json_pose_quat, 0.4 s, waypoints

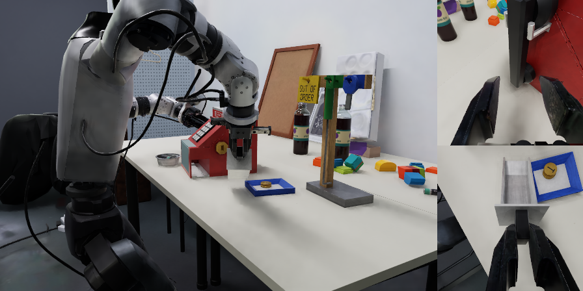R 236 -195 110, 22 47 -86, 89 -46 -2, 12. L 349 206 106, 54 -76 -35, -81 -59 2, 41. Camera -95 -803 259, 42 89 -19, 91 -42 -1
{"right": {"position": [0.236, -0.195, 0.110], "rotation": [0.147, -0.823, -0.501, -0.224], "gripper": 0.012}, "left": {"position": [0.349, 0.206, 0.106], "rotation": [0.266, 0.735, -0.368, 0.503], "gripper": 0.041}}

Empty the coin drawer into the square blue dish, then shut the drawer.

{"right": {"position": [0.189, -0.131, 0.057], "rotation": [0.266, -0.738, -0.480, -0.393], "gripper": 0.000}, "left": {"rotation": [0.271, 0.735, -0.369, 0.500], "gripper": 0.042}}
